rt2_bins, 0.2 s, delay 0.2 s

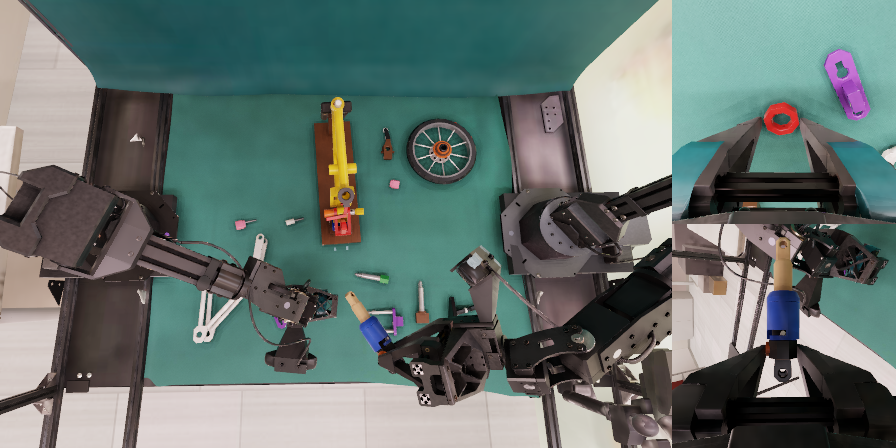R -218 -56 317, -9 80 -60, 27 -56 -78, 25. L -148 84 14, 3 0 -100, 8 100 0, 33. Camera -150 25 793, 22 -2 -97, 0 -100 2

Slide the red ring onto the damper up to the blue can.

0 128 128 128 128 128 128 255 128 128 130 128 128 128 255
